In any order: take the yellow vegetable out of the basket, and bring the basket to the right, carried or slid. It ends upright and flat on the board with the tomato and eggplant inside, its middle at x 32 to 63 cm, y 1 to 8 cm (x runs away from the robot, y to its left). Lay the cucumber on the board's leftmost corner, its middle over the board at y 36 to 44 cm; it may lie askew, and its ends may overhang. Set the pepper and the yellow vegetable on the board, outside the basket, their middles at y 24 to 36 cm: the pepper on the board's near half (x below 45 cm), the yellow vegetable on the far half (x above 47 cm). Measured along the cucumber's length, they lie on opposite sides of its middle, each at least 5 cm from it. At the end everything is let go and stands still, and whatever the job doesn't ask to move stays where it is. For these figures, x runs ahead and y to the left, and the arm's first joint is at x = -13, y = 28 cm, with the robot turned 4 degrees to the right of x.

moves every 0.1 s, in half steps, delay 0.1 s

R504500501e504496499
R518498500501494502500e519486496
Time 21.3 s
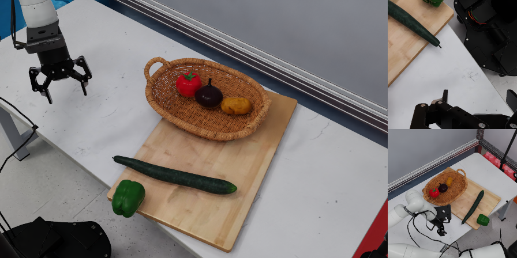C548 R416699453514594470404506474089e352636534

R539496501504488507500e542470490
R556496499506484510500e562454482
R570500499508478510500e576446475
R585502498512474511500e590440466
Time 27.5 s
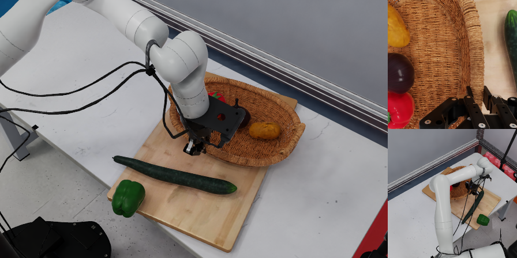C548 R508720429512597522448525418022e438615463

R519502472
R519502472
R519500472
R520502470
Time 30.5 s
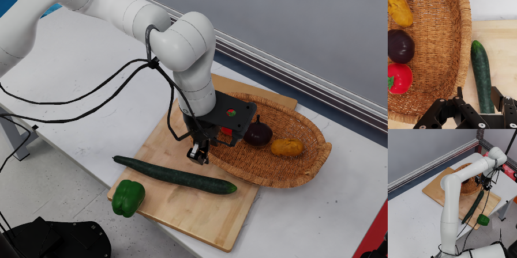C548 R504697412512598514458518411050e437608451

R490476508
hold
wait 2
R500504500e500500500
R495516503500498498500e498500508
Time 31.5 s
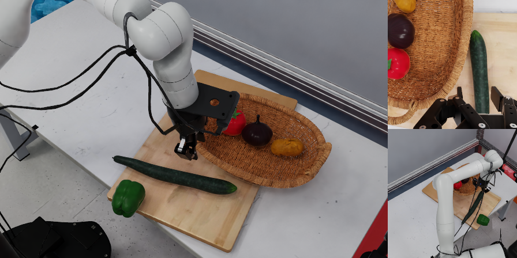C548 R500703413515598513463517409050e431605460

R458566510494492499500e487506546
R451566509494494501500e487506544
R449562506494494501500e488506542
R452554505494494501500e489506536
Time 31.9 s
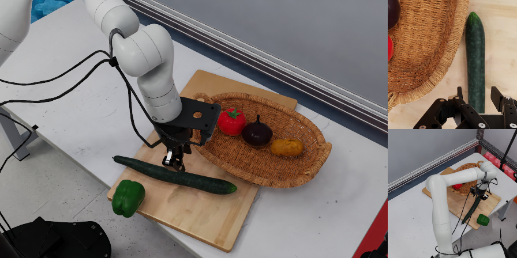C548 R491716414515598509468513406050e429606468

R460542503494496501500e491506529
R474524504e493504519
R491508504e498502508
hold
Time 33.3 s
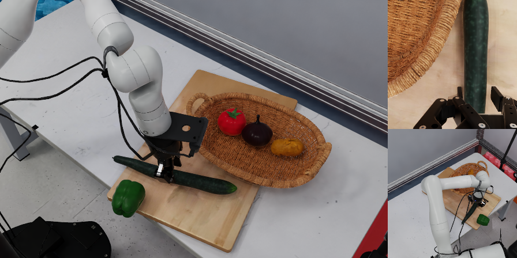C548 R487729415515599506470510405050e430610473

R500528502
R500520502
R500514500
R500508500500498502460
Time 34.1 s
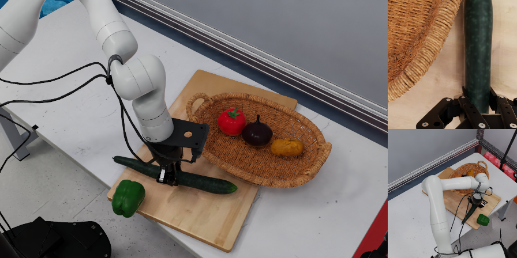C548 R487734415514599506471510405035e432613473

R498502500500500500466
R495488497
R494472492
R491432477
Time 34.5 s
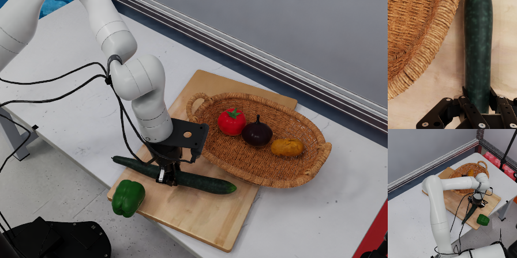C548 R486730414513599506471510405035e430609472

R488400466
R487384462
R488384464
R502396511500488498490
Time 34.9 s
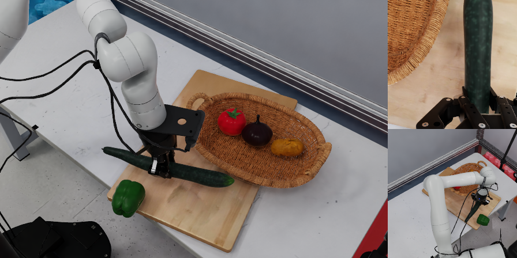C548 R483711408513599506471509405035e426602469

R515406557500476498490
R521410583500470500490
R521412581500470500490
R521412581500470498490
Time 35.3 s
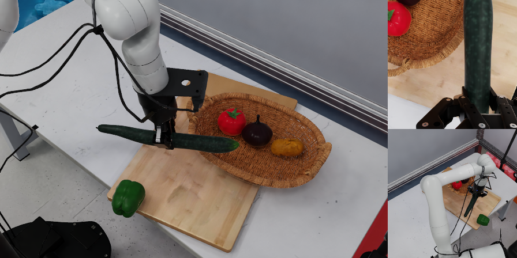C548 R486692421512599509489510401035e419596470

R520412579500470498490
R511446548500482500490
R505484514
hold
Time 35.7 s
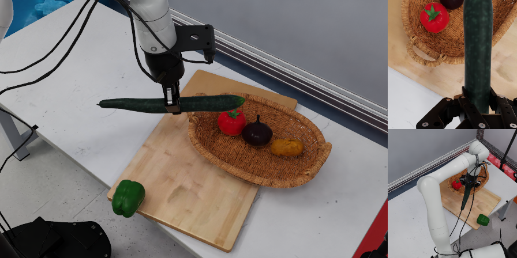C548 R489681432511599510503510401035e416593471

hold
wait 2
R511502515499498498490e500504508
R542512556495494497490e507522532
R576532617491486496490e513548563
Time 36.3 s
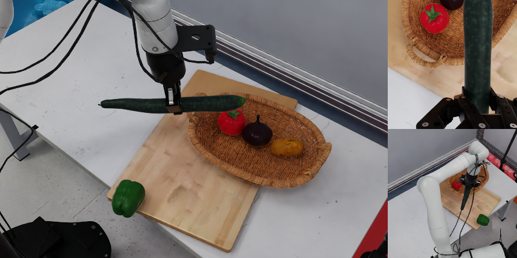C548 R492682435512599509503509400035e417597474

R594560681491478496490e518574589
R585588733493472496490e516592603
R558616767496470499490e509604607
R521634779501470504490e503606599
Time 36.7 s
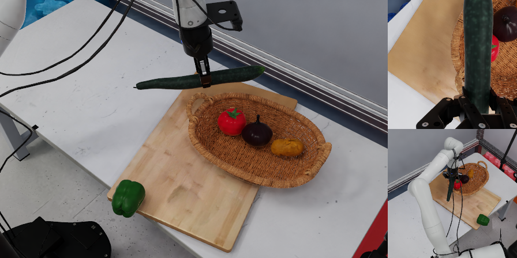C548 R510697480514599508519505402035e419611490

R485636758504472507490e498598584
R464616705506478508490e493580564
R466576630504486507490e494552540
R484532550501494504490e501524515
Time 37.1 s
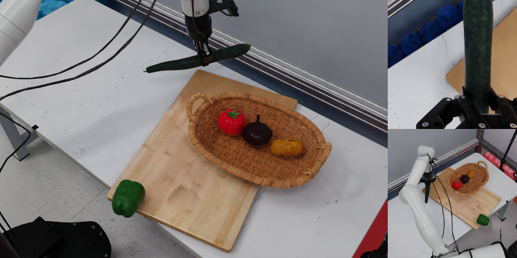C548 R506719522508599514533510406035e419626503

R498508508
hold
hold
hold
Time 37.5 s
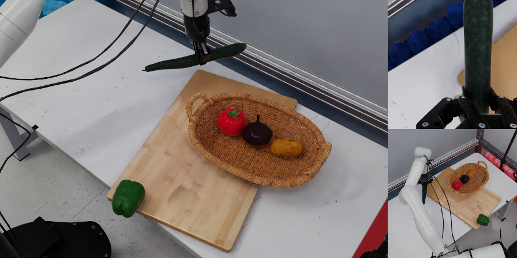C548 R506720523507599514534511407035e419628505

R504510493
R505520489
R506526485
R505526487
R505524489
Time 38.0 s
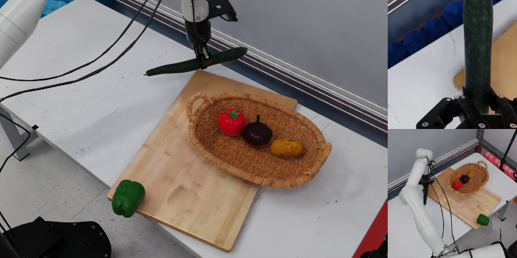C548 R507724521507599514534510407035e420630505

R505524487
R505526487
R505528487
R503528486
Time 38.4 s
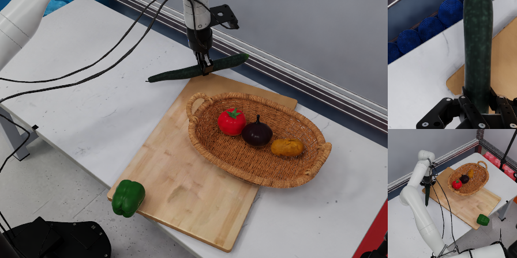C548 R508730518507599514534510407035e421632505

R503524488
R502516492
R501512496
R500506498500500498519
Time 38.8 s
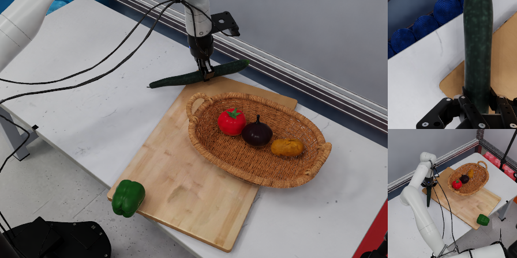C548 R509733517507599514534510406035e421633505

R500502498500500498519
R500500502500500500517
hold
hold
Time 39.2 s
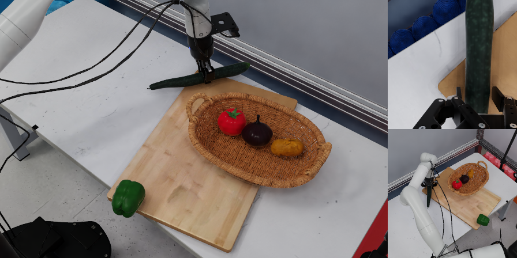C548 R509733517508599514534510406053e421633505

hold
hold
R497486497
R497470495
R496428491
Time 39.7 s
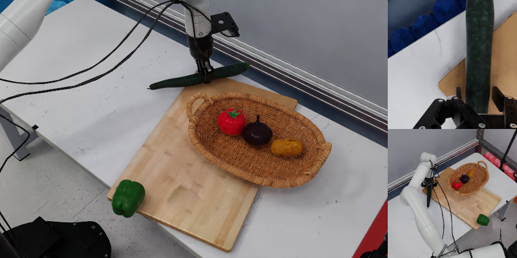C548 R508731516507599514534511406053e421630504

R495394486
R496374485500500498516
R496374483500500498516
R522388462507508489510
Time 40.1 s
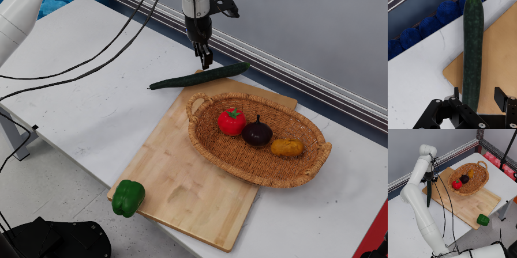C548 R506709513507599513534510406067e419621499

R547402443513514482500
R553408433513518482500
R553408435514518483500
R552408437515516481500
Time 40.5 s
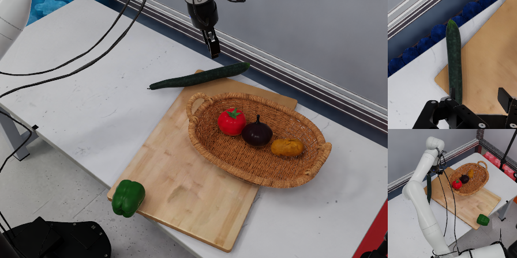C548 R517688500522595521524516404069e418610491

R553408433515516481500
R532444461509510490500
R510478484503504497500
R500498502
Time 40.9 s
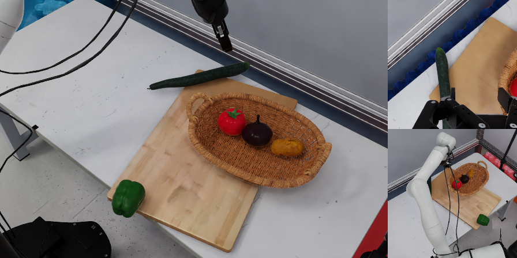C548 R523679493529592525519519404069e418605486

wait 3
R507504496e505502497
R528518476505500497500e521506480
R554536447509500496500e545514458
R574556415514504495500e566524434
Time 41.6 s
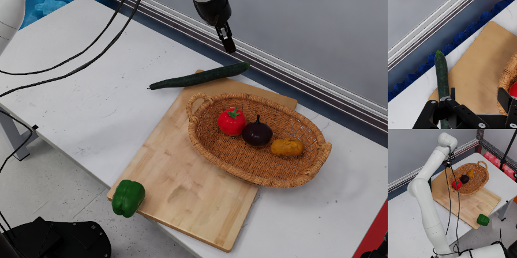C548 R528681490531591528521522405069e422607482

R589572388514506493500e576532416
R593584362514508493500e581540402
R589592345513512491500e579548396
R580594332511514490500e569550395
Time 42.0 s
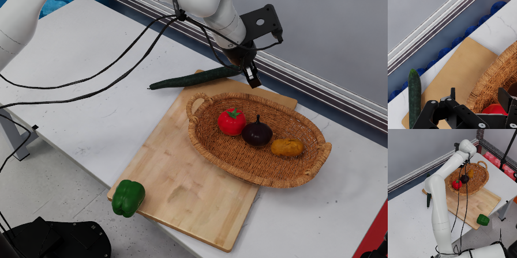C548 R549698461540585535519529406069e437614463

R563592332506514491500e560550399
R548582345504514491500e546546412
R530564376504512493500e531536431
R513540421500510498500e519522457
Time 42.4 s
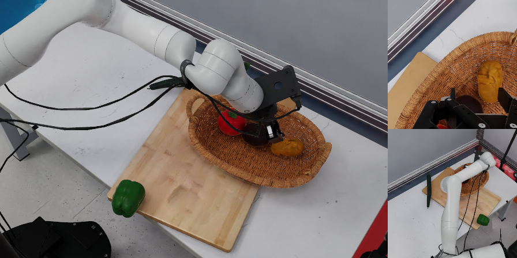C548 R558711435548581534514531406069e445621450

R504518468e506508483
R501504496
R502500500
hold
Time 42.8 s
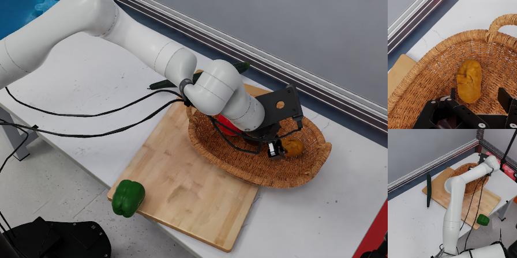C548 R558713431549581532512530406069e447623445

hold
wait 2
R505510503502498500500
R510520509
R513528507
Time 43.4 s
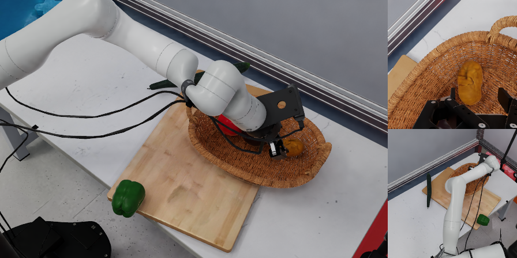C548 R560715432548581534513531406069e447625445

R512528509500498500500
R512526509
R512526509500498500500
R511522507
